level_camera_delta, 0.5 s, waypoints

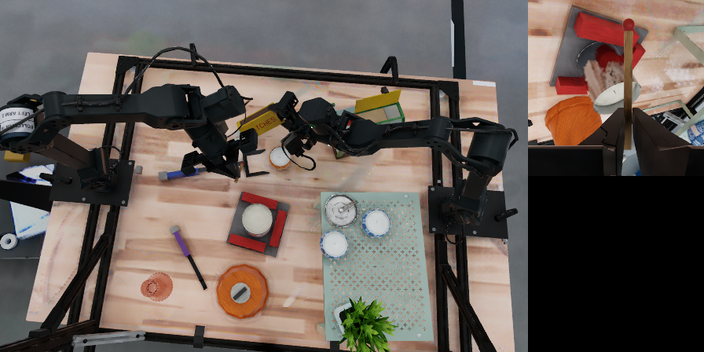R 40 900 396, -69 53 49, 46 85 -26, 58. L -61 830 217, 45 76 -46, 89 -40 21, 5. Camera 1005, 1 97 25, 100 -1 0

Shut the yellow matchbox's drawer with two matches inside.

R499507506483503499488 L507495472486510499495
